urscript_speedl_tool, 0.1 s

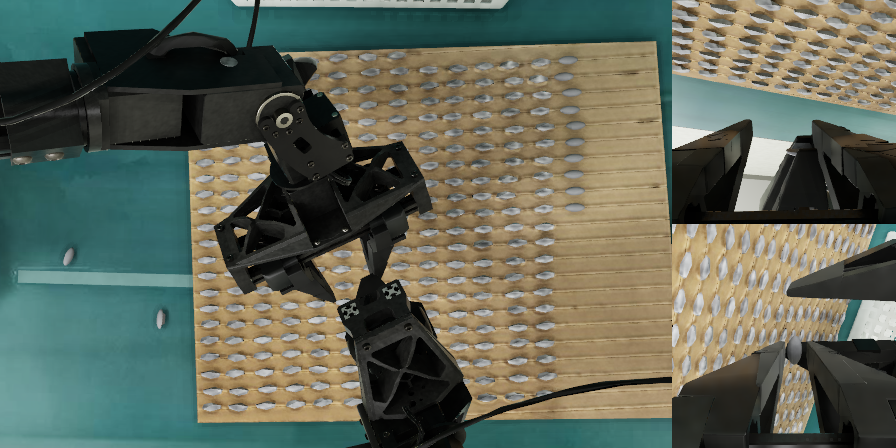R 11 570 -30, -30 71 64, -30 -71 64, 6. L -8 579 -10, 22 82 -52, 91 1 41, 29. Camera 686, -3 100 5, 100 3 0

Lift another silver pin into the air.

speedl(in_tool([-0.103, -0.070, -0.026, 0.36, -0.11, 0.17]), a=5) # right
rq_move(242) # right
speedl(in_tool([0.026, -0.047, -0.009, 0.26, 0.14, 0.31]), a=5) # left
rq_move(126) # left
